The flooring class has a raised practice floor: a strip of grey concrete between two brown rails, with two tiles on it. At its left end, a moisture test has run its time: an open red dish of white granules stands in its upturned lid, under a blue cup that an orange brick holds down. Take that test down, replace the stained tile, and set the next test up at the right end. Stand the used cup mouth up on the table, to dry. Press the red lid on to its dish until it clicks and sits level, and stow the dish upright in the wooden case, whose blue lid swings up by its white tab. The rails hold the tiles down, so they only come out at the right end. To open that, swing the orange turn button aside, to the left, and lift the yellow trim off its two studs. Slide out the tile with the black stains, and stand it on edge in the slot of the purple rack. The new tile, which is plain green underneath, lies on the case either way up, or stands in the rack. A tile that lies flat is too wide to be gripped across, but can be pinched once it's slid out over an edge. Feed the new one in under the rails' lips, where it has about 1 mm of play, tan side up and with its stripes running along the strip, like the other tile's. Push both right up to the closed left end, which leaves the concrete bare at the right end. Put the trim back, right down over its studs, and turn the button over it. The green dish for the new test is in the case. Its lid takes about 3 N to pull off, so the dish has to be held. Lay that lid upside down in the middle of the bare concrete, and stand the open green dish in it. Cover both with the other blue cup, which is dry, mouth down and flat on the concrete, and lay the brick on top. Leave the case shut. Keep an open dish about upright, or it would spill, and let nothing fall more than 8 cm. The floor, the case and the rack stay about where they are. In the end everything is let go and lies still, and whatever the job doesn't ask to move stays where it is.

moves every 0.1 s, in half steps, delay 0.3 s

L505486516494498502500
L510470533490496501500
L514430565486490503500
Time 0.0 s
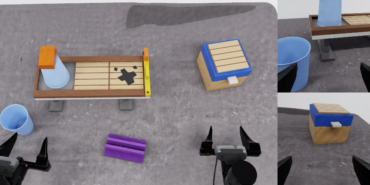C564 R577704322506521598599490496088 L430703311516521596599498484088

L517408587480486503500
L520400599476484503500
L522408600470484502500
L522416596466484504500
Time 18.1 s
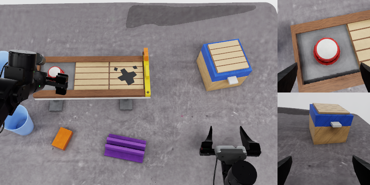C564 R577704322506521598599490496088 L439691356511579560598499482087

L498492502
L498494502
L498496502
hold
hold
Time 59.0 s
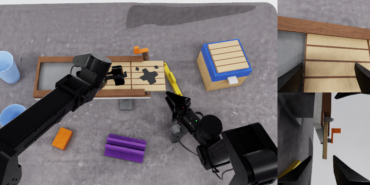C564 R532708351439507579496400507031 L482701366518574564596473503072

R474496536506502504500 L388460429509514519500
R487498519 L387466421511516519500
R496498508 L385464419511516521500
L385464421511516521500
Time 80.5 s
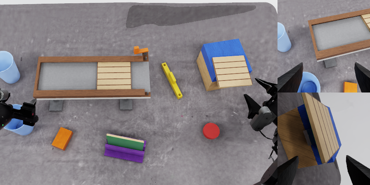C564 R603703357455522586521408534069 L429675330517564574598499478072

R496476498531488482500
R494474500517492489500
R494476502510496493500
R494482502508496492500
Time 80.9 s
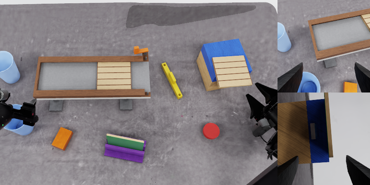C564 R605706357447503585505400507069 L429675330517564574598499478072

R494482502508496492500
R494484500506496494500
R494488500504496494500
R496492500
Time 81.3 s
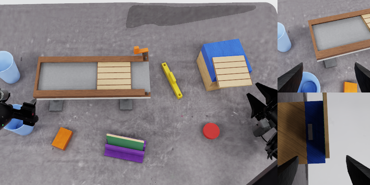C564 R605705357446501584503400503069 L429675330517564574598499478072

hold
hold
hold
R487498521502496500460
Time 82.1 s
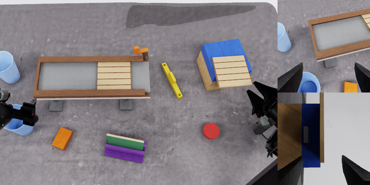C564 R602703359442500582500400500047 L429675330517564574598499478072

R499504512
R506504502
R506504502
R504504500
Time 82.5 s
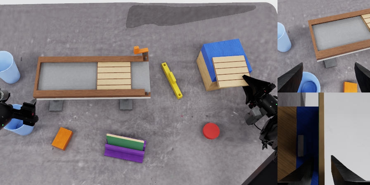C564 R597703366441500580500400500025 L429675330517564574598499478072

R504502500
R504502500
hold
hold
hold
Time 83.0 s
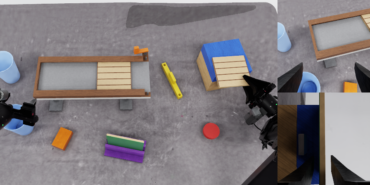C564 R597703366441500581500400500024 L429675330517564574598499478072

hold
R500500500500500500476
R500500500500500500476
R500500500500500500489
R500500500500500500494
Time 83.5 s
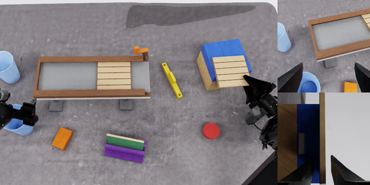C564 R598703366442500581500400500018 L429675330517564574598499478072

R500500500500500500494
R500500500500500500494
R490480499
R482458499
R430462494
R384480491502504500494
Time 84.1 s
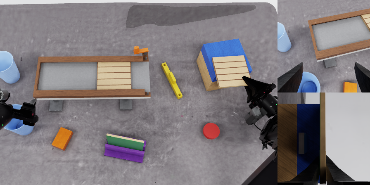C564 R597703366442500581500400501007 L429675330517564574598499478072

R354496489
R358494491504506498494
R362496492506510496494
R362500492508510496494
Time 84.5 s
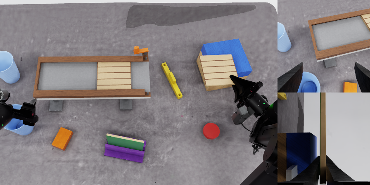C564 R581699364442501581502400503007 L429675330517564574598499478072

R378504493508508498494
R392506493510508499494
R436512498510508501494
R470516500510506501494
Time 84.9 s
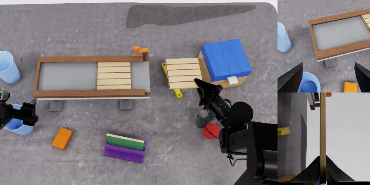C564 R553702362444504583501400505007 L429675330517564574598499478072

R498500504510504501493
R500496502
R500494502
R500494502
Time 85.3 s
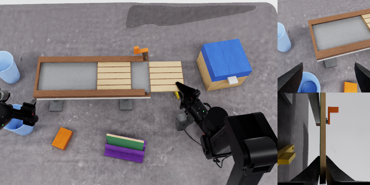C564 R541707361446502584500400502007 L429675330517564574598499478072

R500494502
R502494502
R502494500
R500494500
R500494500
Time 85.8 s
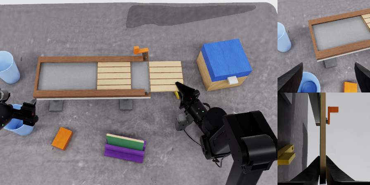C564 R541707361446501584500400502007 L429675330517564574598499478072

R500494500
R500496500
R500496500
R498496500
R498496500
R498496500
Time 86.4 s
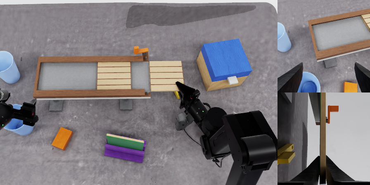C564 R542707361447501585500400501007 L429675330517564574598499478072

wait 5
R494502498
R488502497
R488504497
R492506500
R490506501498504500494
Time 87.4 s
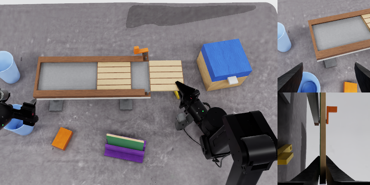C564 R541706361446500584500400500007 L429675330517564574598499478072

R490506501
R490506501
R492506502
R490506501
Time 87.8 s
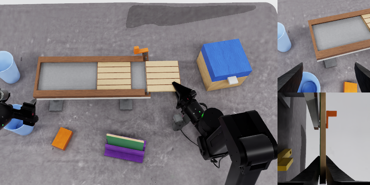C564 R538706361446500584500400500007 L429675330517564574598499478072

R490508501
R486506501
R500500500500500500494
R500500500500500500493
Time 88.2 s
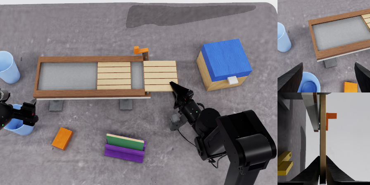C564 R536706361447500585500400500007 L429675330517564574598499478072

hold
hold
hold
R498504502
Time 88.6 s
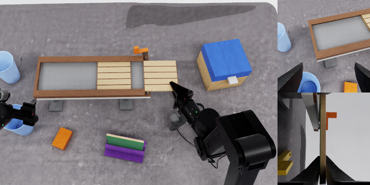C564 R536706361448500585500400500007 L429675330517564574598499478072

R498506504498500498493
R494506504
R500500500500500500494
hold
R500500498
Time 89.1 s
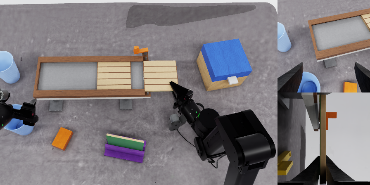C564 R536706361448499585500400500007 L429675330517564574598499478072

hold
R502504502
R504506506498500498494
R498504506
R490506503
R500500500500500500494
R500500500
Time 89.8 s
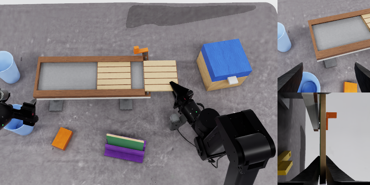C564 R536706361447499585500400499007 L429675330517564574598499478072

hold
hold
hold
R502504504498500500494
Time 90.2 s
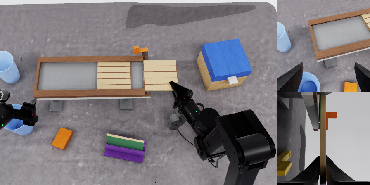C564 R536706361448499585500400499007 L429675330517564574598499478072

R504506508496500498494
R498508508
R500500500500500500494
hold
R500500500
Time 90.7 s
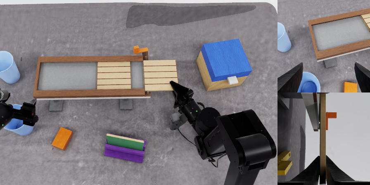C564 R536706361447500585500400500007 L429675330517564574598499478072

hold
R502504504498502500494
R504508508
R498506508
R490506507
R500500500500500500494
R500500500
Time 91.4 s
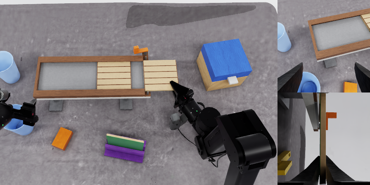C564 R537706362447499585500400499007 L429675330517564574598499478072

hold
hold
hold
R504502498500504500494
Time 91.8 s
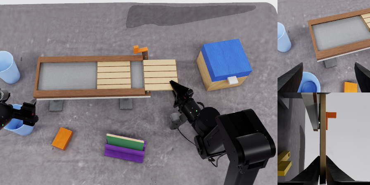C564 R536706362447499585500400499007 L429675330517564574598499478072

R510504497498504498494
R510504497
R508508498
R504508498
R502506498
hold
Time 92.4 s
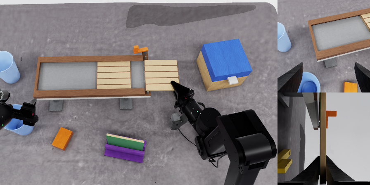C564 R537706362448499585500400499007 L429675330517564574598499478072

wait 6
R500502502
R500502504
R500502504
R496502504
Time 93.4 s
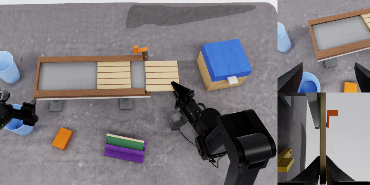C564 R538707361448500585499400500007 L429675330517564574598499478072

R492502504
R488502501
R486502501
R486502501
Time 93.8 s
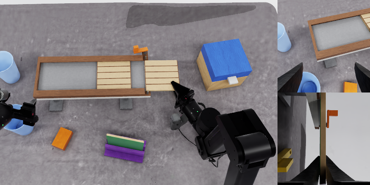C564 R537707362448500585499400499007 L429675330517564574598499478072

R484502501
R482502499
R484502499
R482502499
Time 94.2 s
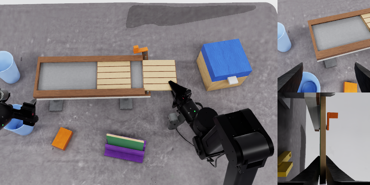C564 R535707362448500586499400499007 L429675330517564574598499478072

R480502501498500502494
R480502499
R482502499
R484502501
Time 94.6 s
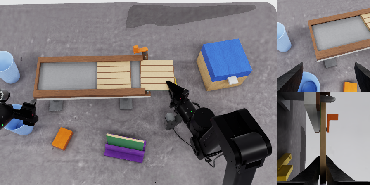C564 R533707362449500586499400500007 L429675330517564574598499478072

R484502501
R484502499
R484502499
R486502501
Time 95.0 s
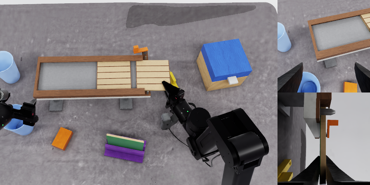C564 R530707362448500586500400500007 L429675330517564574598499478072

R490502501
R496500500
R498500500
hold
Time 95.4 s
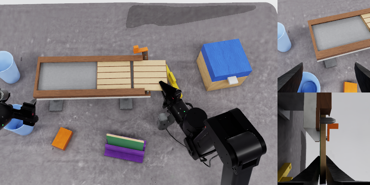C564 R527707362448500586500400500007 L429675330517564574598499478072

R498502500500500500519
R498500500500500500519
R498500500500500500515
hold
hold
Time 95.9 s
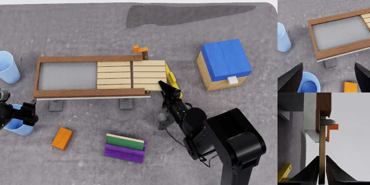C564 R527707362448500586500400500016 L429675330517564574598499478072

hold
R513502483498500500540
R524502463498500500540
R535498444489500509531
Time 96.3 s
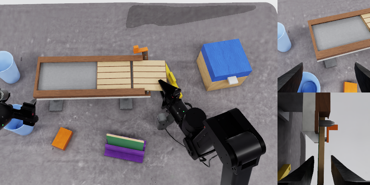C564 R527707362448500586500400499025 L429675330517564574598499478072

R538494434479502519512
R521490455456506535500
R503496482437512548500
R496504496425518556500
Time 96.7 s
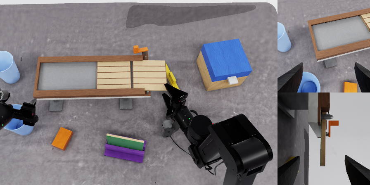C564 R532707354450503586502400504067 L429675330517564574598499478072

R498512498420524557500
R498510496422530557500
R496508496424534558500
R498506496428538556500
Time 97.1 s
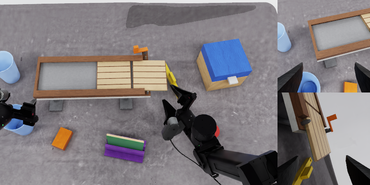C564 R532703350453518587532412536069 L429675330517564574598499478072

R498504498430542556500
R498500506432548556500
R495498516437552554500
R496500536439556552500
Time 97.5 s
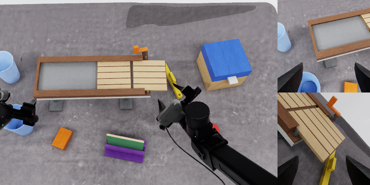C564 R531702350461541582567451556069 L429675330517564574598499478072

R495502552441558551500
R496502564449554543500
R494504568456550537500
R495506552468536528500
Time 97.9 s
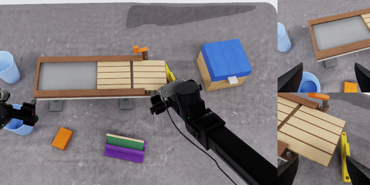C564 R529701355470561574592497539069 L429675330517564574598499478072

R496504534477526519500
R499502516487514509500
R500500506496506504500
hold
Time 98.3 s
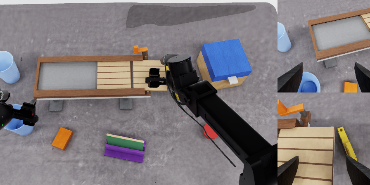C564 R529701367477573565597523509069 L429675330517564574598499478072

R500498504
R500498504
hold
hold
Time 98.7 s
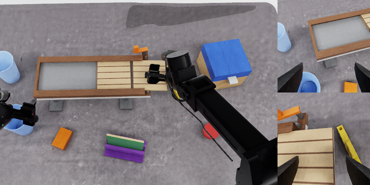C564 R529701368478574563597526504069 L429675330517564574598499478072

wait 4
R490514503
R482526505
R468522502
R462510500
R452496499
R444490499
